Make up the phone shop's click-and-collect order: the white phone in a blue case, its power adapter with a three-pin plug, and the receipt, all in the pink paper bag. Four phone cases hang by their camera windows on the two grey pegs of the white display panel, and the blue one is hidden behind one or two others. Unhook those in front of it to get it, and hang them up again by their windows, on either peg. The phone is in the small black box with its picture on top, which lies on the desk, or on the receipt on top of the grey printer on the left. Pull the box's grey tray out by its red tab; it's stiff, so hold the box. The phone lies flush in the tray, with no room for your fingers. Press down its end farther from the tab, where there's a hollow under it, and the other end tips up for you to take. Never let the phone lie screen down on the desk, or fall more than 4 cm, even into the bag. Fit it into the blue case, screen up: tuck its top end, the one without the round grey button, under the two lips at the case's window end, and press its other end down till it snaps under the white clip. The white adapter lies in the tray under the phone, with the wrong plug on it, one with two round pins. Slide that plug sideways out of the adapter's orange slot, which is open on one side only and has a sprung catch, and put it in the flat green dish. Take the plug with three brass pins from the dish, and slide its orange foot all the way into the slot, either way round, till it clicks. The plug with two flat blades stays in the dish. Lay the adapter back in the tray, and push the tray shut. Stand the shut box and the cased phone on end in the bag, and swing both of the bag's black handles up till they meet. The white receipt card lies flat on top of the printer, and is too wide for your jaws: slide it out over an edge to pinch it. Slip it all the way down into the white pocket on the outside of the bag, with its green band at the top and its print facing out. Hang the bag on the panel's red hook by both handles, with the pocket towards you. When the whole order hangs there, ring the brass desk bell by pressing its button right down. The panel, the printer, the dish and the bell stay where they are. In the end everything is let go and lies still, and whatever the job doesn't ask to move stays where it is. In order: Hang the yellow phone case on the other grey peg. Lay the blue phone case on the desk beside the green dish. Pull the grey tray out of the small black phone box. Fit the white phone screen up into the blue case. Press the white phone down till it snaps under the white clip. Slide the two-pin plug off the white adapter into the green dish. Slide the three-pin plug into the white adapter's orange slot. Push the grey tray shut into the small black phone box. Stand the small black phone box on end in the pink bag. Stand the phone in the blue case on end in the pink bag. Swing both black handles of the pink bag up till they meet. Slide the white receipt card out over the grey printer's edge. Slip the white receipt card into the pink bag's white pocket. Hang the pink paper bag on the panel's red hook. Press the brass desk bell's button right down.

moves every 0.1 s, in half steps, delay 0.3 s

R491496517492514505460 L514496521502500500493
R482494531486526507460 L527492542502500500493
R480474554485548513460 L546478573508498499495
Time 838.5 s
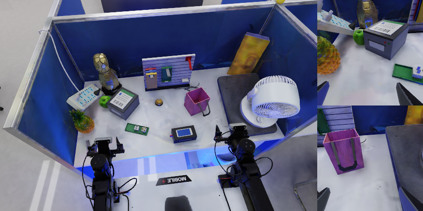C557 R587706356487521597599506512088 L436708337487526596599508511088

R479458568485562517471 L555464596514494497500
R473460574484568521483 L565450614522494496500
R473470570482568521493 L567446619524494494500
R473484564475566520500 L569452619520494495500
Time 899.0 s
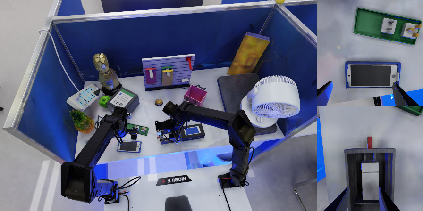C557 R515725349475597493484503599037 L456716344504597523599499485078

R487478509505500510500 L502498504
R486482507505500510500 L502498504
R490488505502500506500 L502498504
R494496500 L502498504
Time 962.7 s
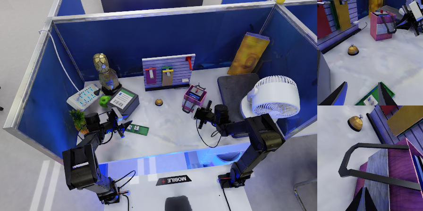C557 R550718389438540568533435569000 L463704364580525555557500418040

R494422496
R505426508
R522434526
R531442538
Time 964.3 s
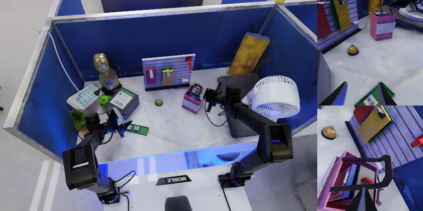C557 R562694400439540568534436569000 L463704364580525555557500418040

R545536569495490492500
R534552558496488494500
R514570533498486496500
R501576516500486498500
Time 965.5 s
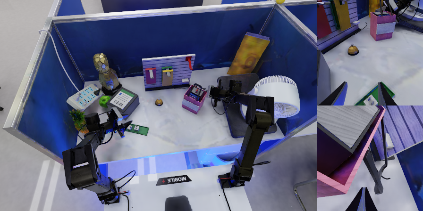C557 R573718423429547553516437576000 L463704364580525555557500418040

R502414506500522500500
R491414491500516500500
R480428469498508500500
R471440456
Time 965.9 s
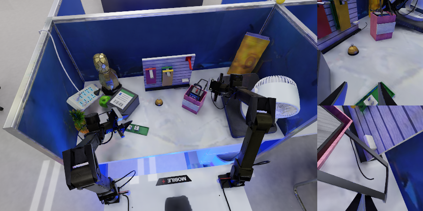C557 R574706428436546561525437573000 L463704364580525555557500418040

R464464443
R459476437
R462494443
R466502450
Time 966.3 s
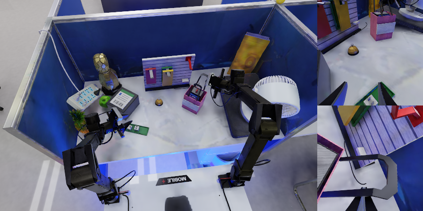C557 R569694420438546563527437573000 L463704364580525555557500418040

R484502473
R495496492
R500492502
R502494502
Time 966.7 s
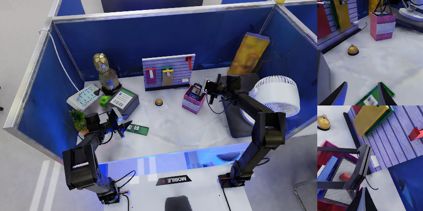C557 R562695411437547562527438574000 L463704364580525555557500418040

R502494500
R502494500
R502494500
hold
hold
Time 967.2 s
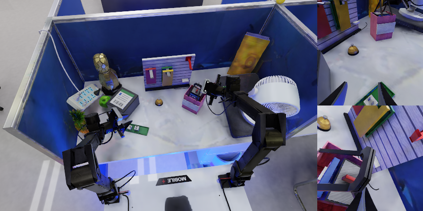C557 R562694411438547563527437573000 L463704364580525555557500418040

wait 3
R521496490 L489500519488496507490
R543490481 L479496540477492514490
R529494458489502509500 L465496565462484523494
R501504436475502516500 L456502578448480530500
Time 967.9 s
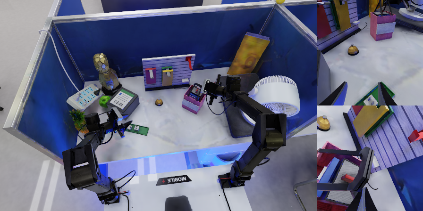C557 R563694410438547563528437573000 L462704365580526555557499418037

R453518413456504529500 L450504582442476532500
R422526401443508538500 L450506580438476535500
R406530395435510543500 L448506582438476533500
R408530397433514543500 L444508582438476533500
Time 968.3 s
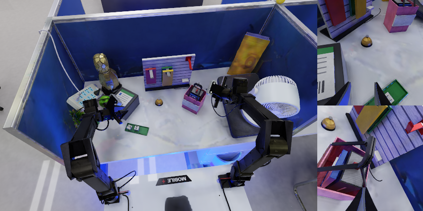C557 R566693401437549560535449578000 L454701381567552553567489426031

R410528398433516543526 L444524580448478528500
R410528400435516543526 L446534576455482521500
R410524418437516543519 L456538559471488512500
R407522437435516541500 L469536536481494507500
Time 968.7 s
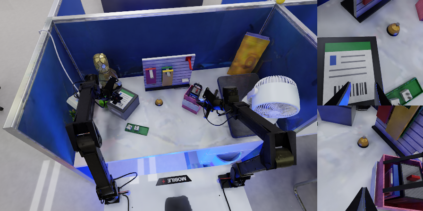C557 R548699380427553544548493588007 L444701400547579539579482441031

R404518473435518541500 L485516513490498505500
R400520499435518541500 L494506496492498503500
R395520538437516543500 L498496494
R388512564439514545500 L498498496
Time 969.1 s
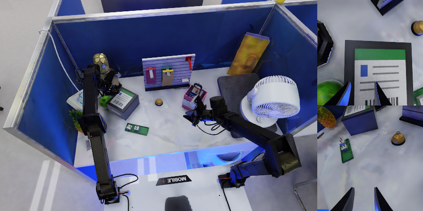C557 R530703367418548530551539576026 L439708411541586530582479447031

R390510578441514544500 L498502496
R390508578441514543500 L496502496
R390510580439512543500
R390510580439512543500
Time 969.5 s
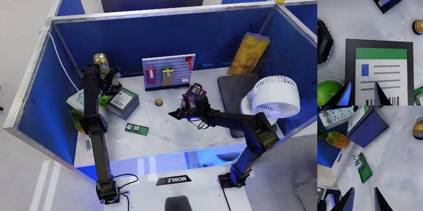C557 R510708377410537522543576548026 L438707410541587529582479447031

R395512576441512541500
R399510574443510538500
R418506552460508527500
R436506533477506516500
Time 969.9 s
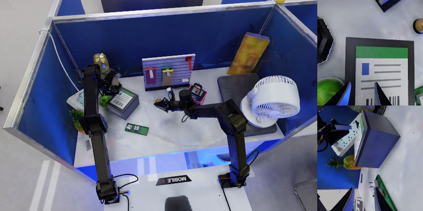C557 R490712393404522519524596511026 L438708410540587529583479448031

R463500515493502509500
R484500505
hold
hold
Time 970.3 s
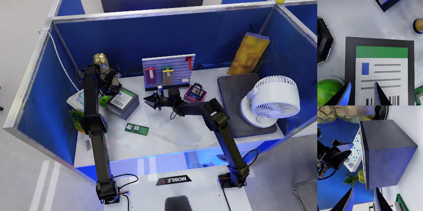C557 R477713400403514519513599493026 L438708410540587529583479448031

hold
hold
hold
hold
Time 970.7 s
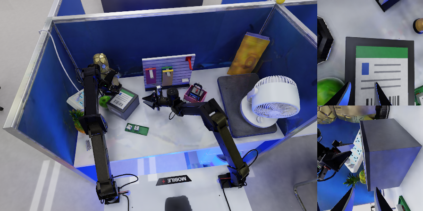C557 R476713400403513519512599492026 L438708410540587529583479448031

hold
hold
L500512500
L500524500
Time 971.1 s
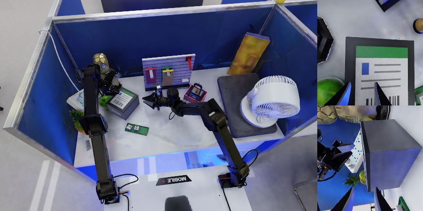C557 R476713400403513520511599492026 L438708410540587529583479448031

L498528504
L497524508506498500500
L497512508506498500500
L497502508
L512502495
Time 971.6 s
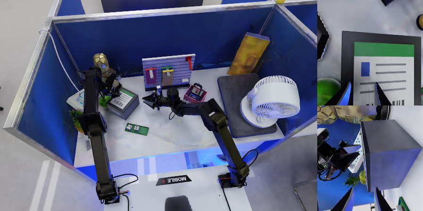C557 R476713400403513520511599493026 L438714409541587527583478448031

L525502486
L531502480
L537504481
L537504481
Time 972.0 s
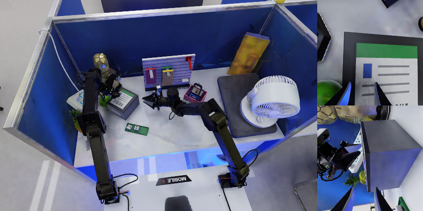C557 R476713400403513520512599493026 L439714408540586530583479449031

L535502481
L535502479
L537504479
L525504486
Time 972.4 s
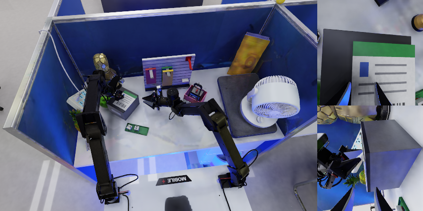C557 R476713400403513520512599493026 L445714405540587530583479449031

L512502495
hold
hold
L492490505
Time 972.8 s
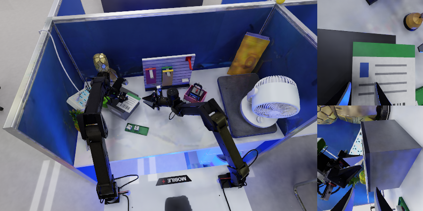C557 R476713400403513520512599493026 L449714402540587530583479449031

L485478509
L474464506
L466458499
L465456495
L471460492
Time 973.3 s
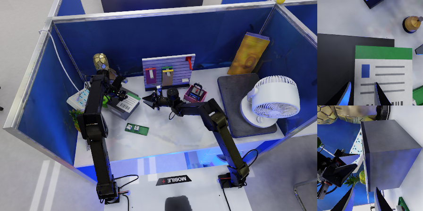C557 R476713400403513520512599493026 L448710404540587530584479449031

L487480493
L502496494
L508504497
L508502501
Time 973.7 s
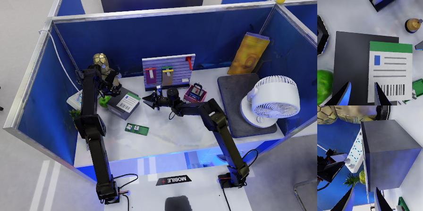C557 R476713400403513520512599493026 L440701403538587531585480451031

L508502501
L506502502
L504500500
hold
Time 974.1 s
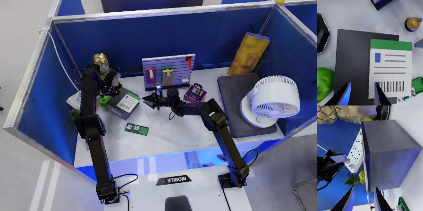C557 R476713400403513520512599493026 L440702403539587530584479450031

hold
hold
R482502505500500502500
R465504509502500504500
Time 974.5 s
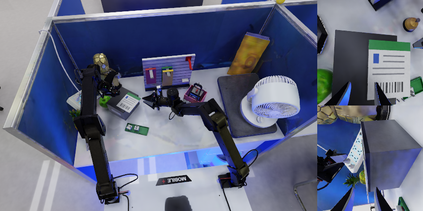C557 R476713400403513520512599493026 L441702403540587530584479449031

R450508508502498506500
R448506504502498506500
R470502502
R490500501
hold
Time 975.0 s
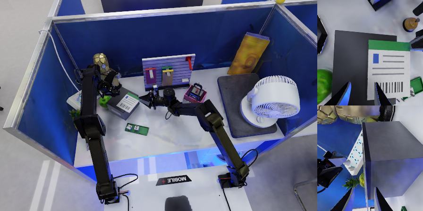C557 R468714402402509519509600496026 L441702403540587530584479449031

hold
R500500502498500502474
R500500500498500500474
R500500500498500500487
